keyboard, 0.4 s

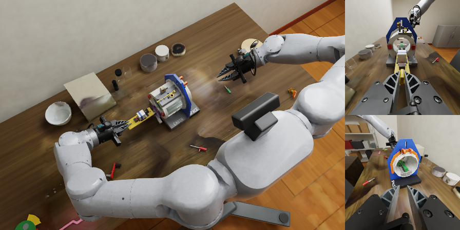R 206 960 617, -85 46 -25, -29 0 96, 16. L -185 1006 419, 74 39 54, 59 0 -81, 7. Camera 1134, 0 91 42, 100 0 0

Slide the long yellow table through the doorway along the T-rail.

L> d12 f2 w8 x7
